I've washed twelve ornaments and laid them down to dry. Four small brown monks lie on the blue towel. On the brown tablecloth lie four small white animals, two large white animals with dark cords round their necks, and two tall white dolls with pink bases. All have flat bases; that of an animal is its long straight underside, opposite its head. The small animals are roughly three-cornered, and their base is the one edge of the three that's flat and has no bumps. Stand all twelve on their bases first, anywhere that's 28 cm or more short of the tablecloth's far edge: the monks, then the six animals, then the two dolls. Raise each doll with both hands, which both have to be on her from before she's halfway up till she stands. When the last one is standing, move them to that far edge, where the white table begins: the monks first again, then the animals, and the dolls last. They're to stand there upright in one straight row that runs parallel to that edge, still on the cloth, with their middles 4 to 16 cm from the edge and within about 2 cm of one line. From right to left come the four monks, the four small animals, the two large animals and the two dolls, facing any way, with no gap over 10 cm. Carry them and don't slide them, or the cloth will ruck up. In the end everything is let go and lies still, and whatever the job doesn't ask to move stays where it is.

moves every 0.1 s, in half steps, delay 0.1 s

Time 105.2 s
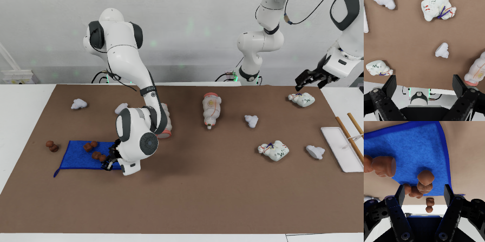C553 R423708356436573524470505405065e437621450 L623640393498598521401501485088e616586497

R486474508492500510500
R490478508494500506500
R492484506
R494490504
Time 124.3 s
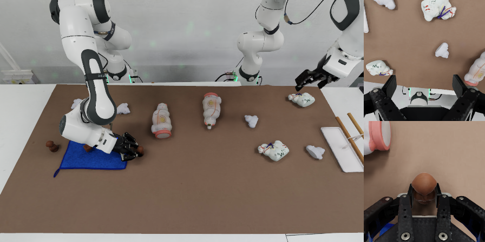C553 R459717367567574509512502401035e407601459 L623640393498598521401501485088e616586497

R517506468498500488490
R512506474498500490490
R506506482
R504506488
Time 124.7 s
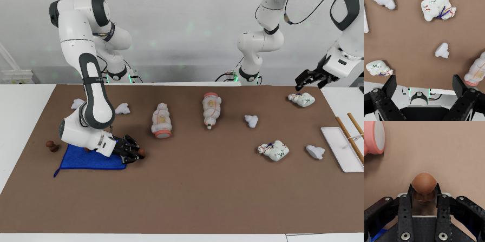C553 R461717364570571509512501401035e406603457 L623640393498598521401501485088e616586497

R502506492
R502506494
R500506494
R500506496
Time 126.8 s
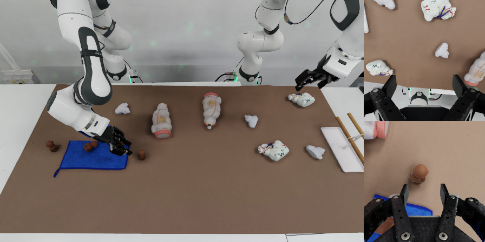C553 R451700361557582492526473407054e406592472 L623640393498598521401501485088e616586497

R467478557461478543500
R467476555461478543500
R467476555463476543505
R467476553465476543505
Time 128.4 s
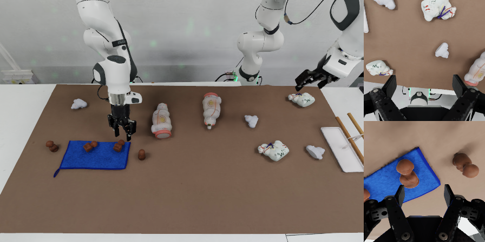C553 R439703375494589454588483455066e410584495 L623640393498598521401501485088e616586497

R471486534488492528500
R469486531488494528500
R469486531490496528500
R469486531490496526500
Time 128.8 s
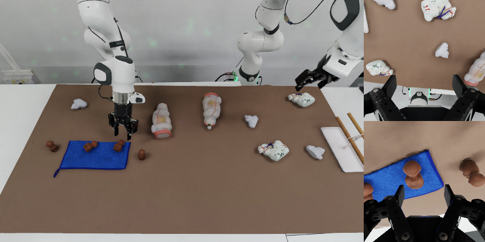C553 R438705377487586451592492461066e411584496 L623640393498598521401501485088e616586497

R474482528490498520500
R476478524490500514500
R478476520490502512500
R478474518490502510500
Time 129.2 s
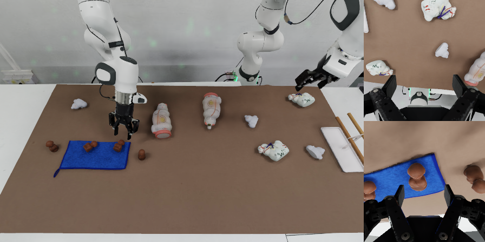C553 R437706379483585450593497464066e411584496 L623640393498598521401501485088e616586497

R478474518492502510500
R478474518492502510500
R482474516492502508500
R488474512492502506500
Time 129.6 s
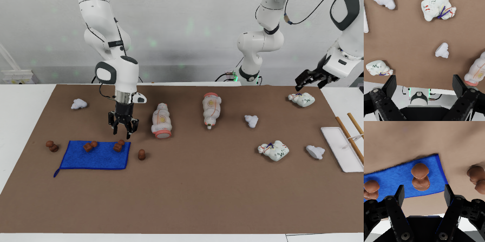C553 R436705380481584449593499463066e412584497 L623640393498598521401501485088e616586497

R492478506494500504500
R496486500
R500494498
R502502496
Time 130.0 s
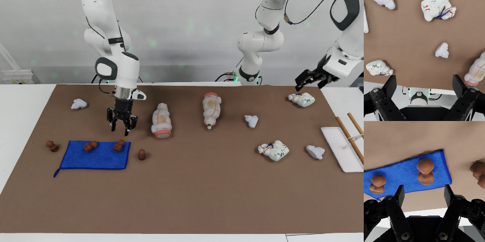C553 R434702381479582446593500463066e413583502 L623640393498598521401501485088e616586497

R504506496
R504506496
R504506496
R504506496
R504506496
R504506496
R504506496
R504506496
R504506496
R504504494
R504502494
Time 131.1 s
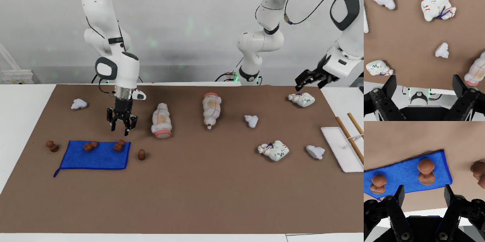C553 R434702382479582447593500463066e413583502 L623640393498598521401501485088e616586497

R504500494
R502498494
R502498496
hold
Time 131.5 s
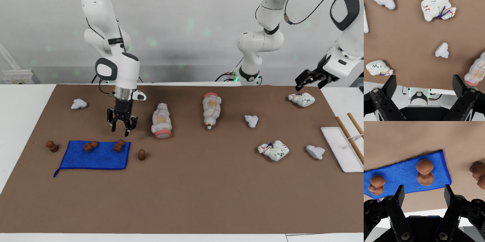C553 R435703381479582447593500463066e413583501 L623640393498598521401501485088e616586497

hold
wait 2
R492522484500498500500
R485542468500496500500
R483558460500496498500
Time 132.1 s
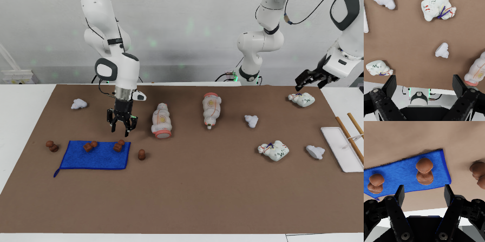C553 R434703380478581446593501464066e412584499 L623640393498598521401501485088e616586497

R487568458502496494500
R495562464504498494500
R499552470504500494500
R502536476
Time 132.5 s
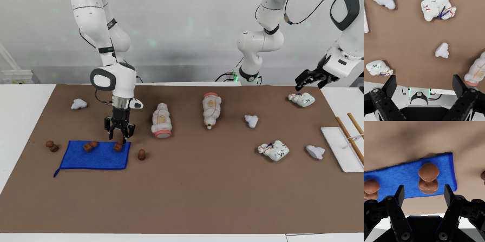C553 R431712375480581446594501466066e408586489 L623640393498598521401501485088e616586497

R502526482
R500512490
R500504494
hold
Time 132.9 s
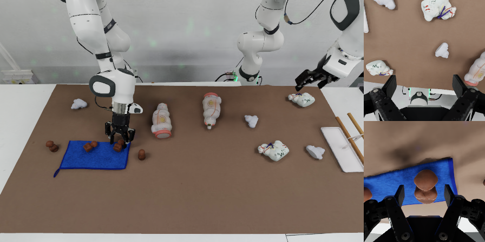C553 R431716373482582447594500467066e406588482 L623640393498598521401501485088e616586497

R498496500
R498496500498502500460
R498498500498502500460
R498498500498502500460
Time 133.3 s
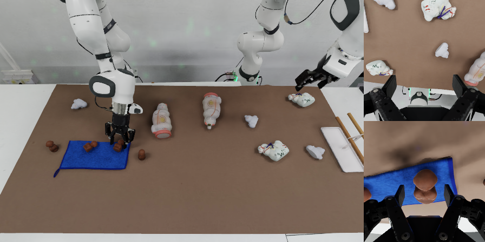C553 R431716372482582446594499467057e406588482 L623640393498598521401501485088e616586497

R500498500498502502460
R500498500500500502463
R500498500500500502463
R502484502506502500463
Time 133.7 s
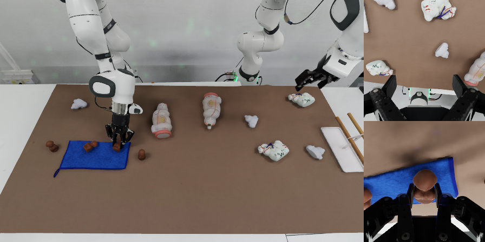C553 R431716372481582446594499466036e406588482 L623640393498598521401501485088e616586497

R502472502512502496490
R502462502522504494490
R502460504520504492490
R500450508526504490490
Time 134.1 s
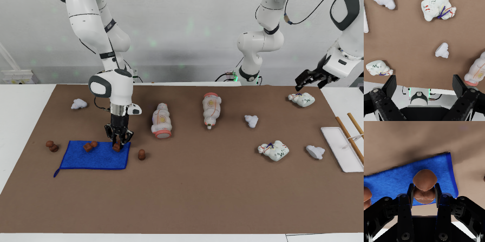C553 R431715371483587453593499464036e406588483 L623640393498598521401501485088e616586497

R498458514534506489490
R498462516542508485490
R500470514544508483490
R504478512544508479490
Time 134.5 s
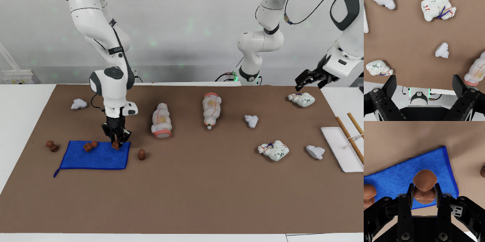C553 R431711373487595471591500459036e407587485 L623640393498598521401501485088e616586497

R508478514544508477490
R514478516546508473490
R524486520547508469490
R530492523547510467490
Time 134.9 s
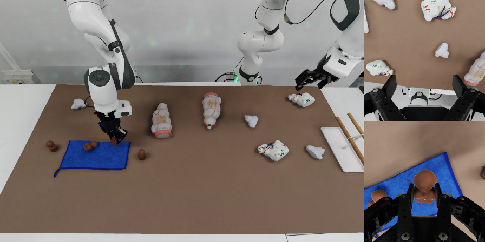C553 R430707377494600494589503454036e407587483 L623640393498598521401501485088e616586497

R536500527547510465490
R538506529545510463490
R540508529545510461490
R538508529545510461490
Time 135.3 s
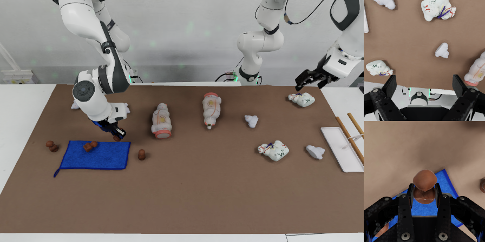C553 R433706382506598518586504448036e404590477 L623640393498598521401501485088e616586497

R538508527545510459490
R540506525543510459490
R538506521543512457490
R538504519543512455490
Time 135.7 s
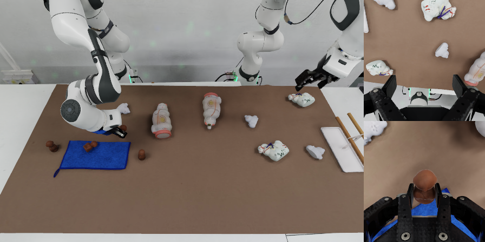C553 R435709389521590539583505444036e399595468 L623640393498598521401501485088e616586497

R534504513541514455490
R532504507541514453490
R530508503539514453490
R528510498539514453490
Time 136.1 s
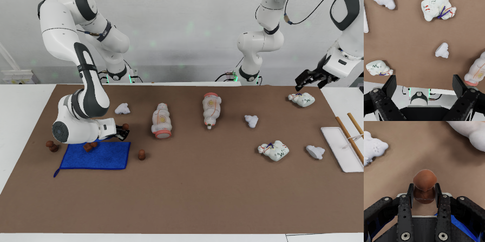C553 R438711394537574556580505440036e393602459 L623640393498598521401501485088e616586497

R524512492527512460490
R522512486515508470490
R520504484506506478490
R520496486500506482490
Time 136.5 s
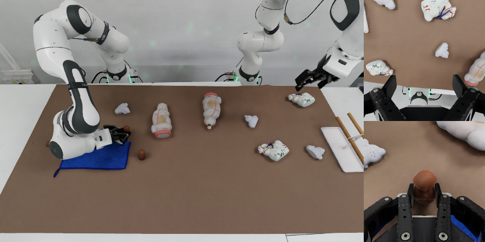C553 R439716395547560564578505438036e388611451 L623640393498598521401501485088e616586497

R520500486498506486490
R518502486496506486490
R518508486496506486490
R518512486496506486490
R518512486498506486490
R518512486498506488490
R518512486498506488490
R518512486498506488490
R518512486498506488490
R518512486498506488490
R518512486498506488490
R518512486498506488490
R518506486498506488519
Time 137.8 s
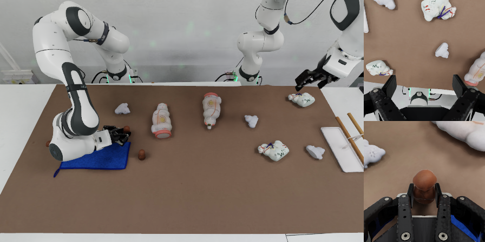C553 R439716395548559565578505438036e387612450 L623640393498598521401501485088e616586497

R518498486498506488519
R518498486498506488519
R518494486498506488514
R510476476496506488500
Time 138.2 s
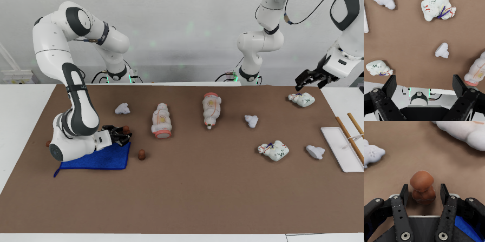C553 R439717395548559565578505438055e387613450 L623640393498598521401501485088e616586497

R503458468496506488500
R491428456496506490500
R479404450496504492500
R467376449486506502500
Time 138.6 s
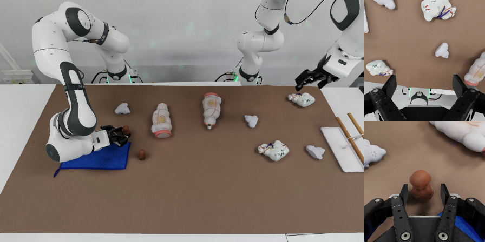C553 R438713392549559564578504438055e387612451 L623640393498598521401501485088e616586497

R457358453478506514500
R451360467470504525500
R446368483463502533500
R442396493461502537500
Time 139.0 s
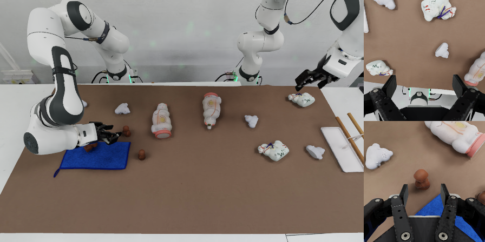C553 R431696384545569557576503436055e389607455 L623640393498598521401501485088e616586497

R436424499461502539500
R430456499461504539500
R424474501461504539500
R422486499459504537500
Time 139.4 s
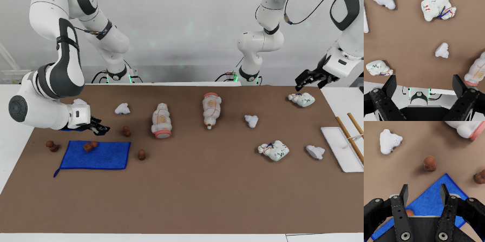C553 R422683380529586542575507434055e394596467 L623640393498598521401501485088e616586497

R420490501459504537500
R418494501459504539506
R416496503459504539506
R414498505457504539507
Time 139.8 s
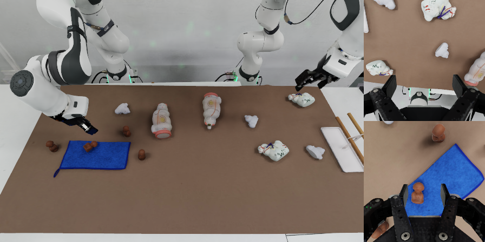C553 R410682376511597523572508432058e399590477 L623640393498598521401501485088e616586497

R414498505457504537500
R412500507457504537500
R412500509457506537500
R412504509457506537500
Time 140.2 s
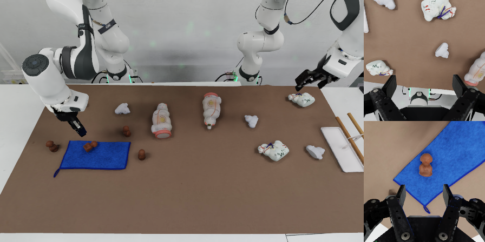C553 R398682372492600502570507428062e403586487 L623640393498598521401501485088e616586497

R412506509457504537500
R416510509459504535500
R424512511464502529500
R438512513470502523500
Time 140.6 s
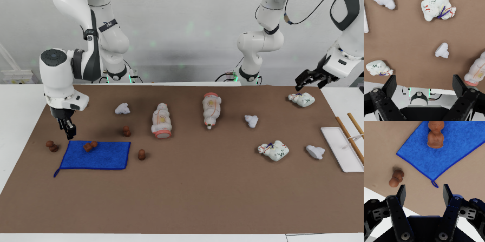C553 R385684369473595482567504426062e406584494 L623640393498598521401501485088e616586497

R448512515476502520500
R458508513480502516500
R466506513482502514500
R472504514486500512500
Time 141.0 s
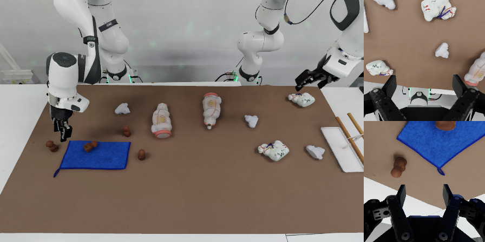C553 R378687368464588471566502425062e406584496 L623640393498598521401501485088e616586497

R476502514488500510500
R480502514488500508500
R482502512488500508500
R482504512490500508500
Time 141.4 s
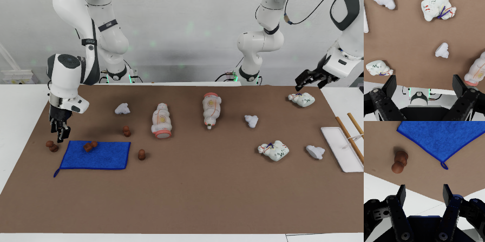C553 R374688367459585466565501424062e406584496 L623640393498598521401501485088e616586497

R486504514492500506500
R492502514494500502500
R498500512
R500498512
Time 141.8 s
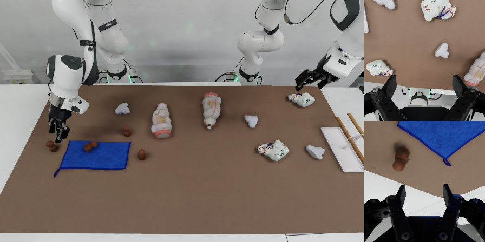C553 R372689368457583464565500424062e405584496 L623640393498598521401501485088e616586497

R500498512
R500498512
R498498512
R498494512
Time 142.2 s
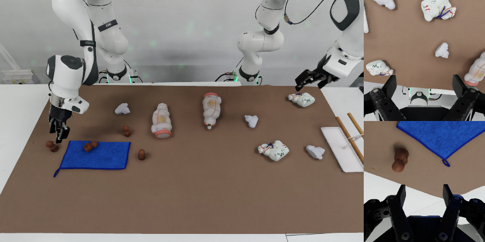C553 R372690368458583463565499424062e406584496 L623640393498598521401501485088e616586497

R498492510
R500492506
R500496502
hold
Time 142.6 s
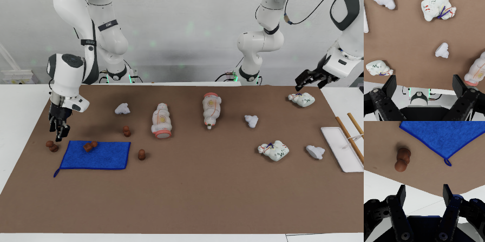C553 R372689369457582462565499424062e407584497 L623640393498598521401501485088e616586497

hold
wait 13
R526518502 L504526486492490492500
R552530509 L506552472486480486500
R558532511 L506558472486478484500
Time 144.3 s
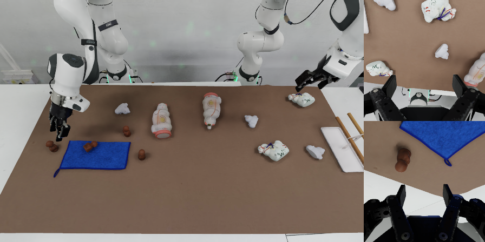C553 R373689369457582462565499424062e407584497 L623641392498598519401501483088e616586497

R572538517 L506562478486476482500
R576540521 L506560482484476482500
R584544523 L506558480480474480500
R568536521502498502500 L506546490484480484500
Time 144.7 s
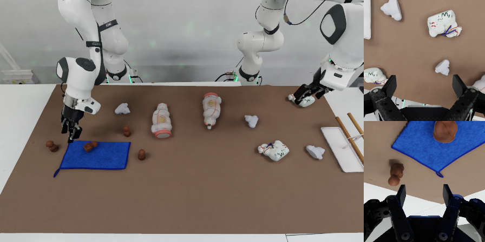C553 R383695371458582461565498424062e408584496 L624650386504599512404507472088e616586497

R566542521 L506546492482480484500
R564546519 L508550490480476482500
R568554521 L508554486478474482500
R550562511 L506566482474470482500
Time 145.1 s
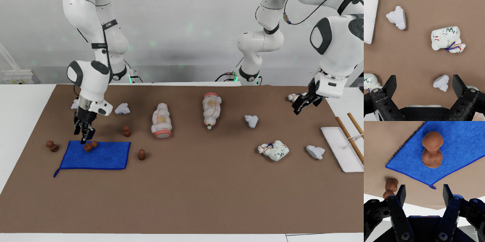C553 R393701373458582461566498425062e408584494 L625658381510599505409511461088e615586498

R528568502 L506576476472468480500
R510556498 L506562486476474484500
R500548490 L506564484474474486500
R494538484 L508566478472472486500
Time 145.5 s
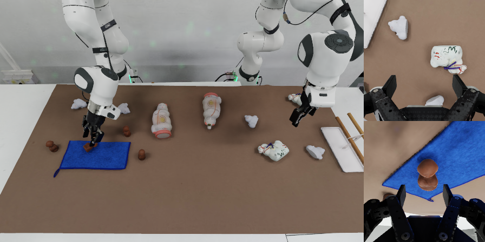C553 R398710375458582461566498425062e405585489 L626669376519598495417513446088e615585498

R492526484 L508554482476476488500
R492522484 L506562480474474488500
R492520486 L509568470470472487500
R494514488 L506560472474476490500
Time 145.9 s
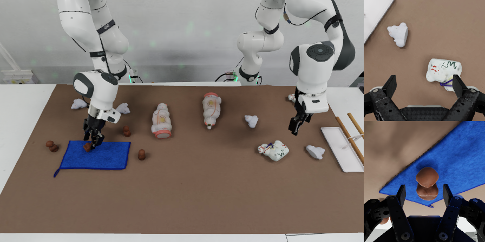C553 R397715374458582461566498425062e402587485 L628677372526595485425510434088e614586498

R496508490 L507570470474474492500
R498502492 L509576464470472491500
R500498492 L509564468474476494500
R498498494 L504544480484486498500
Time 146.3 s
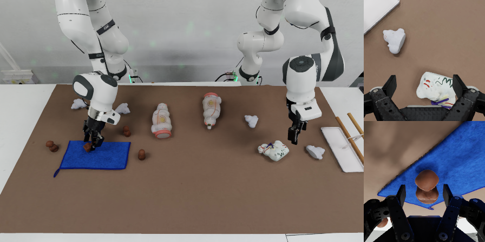C553 R397716373459583462566498425062e401587483 L629687366534591476435504424088e614586494

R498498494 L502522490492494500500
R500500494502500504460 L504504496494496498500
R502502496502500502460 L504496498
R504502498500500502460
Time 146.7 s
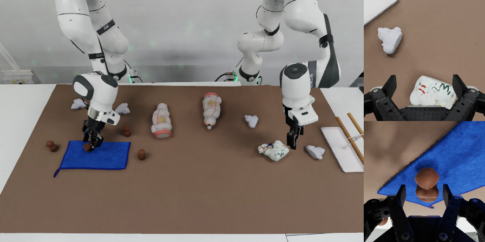C553 R396716373457582462566499425053e401587483 L629691365535590474439501421088e615587491

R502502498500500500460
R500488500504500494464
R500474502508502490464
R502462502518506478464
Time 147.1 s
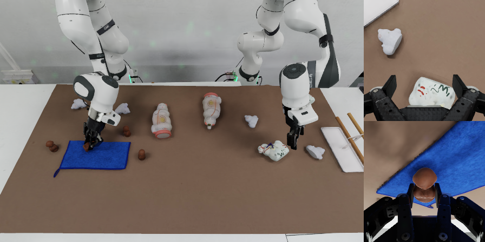C553 R396716372457582463565500424036e401588482 L629691364536589473439500421088e615587491

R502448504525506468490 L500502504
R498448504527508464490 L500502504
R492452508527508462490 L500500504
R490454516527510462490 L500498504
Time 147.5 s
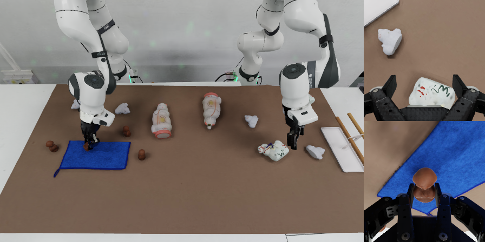C553 R398713372471593477562500421036e401587483 L629691364536589472439500421088e615587491

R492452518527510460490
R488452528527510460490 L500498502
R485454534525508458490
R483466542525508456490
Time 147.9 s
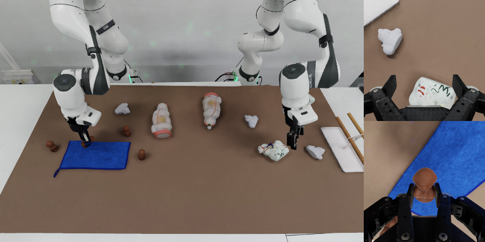C553 R396708375490599495557501418036e400587484 L629691364536589472439500421088e615587491

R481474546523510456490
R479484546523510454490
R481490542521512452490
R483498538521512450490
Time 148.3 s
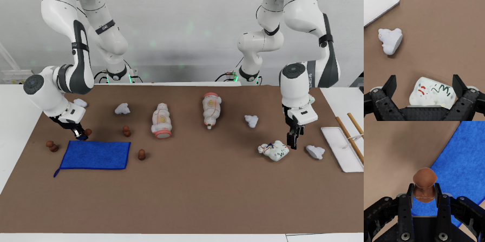C553 R393706383510599510552503415036e397587483 L629691365536589472439500421088e615587491

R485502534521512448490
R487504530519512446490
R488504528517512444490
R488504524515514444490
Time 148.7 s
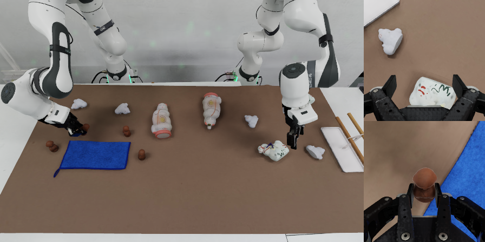C553 R389708391533592522548505412036e390590480 L629691365536589472439500421088e615587492

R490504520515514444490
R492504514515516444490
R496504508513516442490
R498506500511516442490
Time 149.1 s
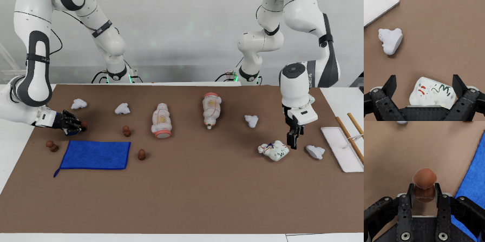C553 R387711398555578531543505410036e380595475 L629691365536589472439500421088e615587492

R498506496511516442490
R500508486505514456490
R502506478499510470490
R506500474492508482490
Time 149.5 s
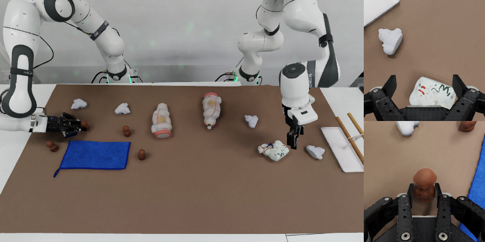C553 R386716401572560534539505408036e369603469 L629691365536589472439500421088e615587492

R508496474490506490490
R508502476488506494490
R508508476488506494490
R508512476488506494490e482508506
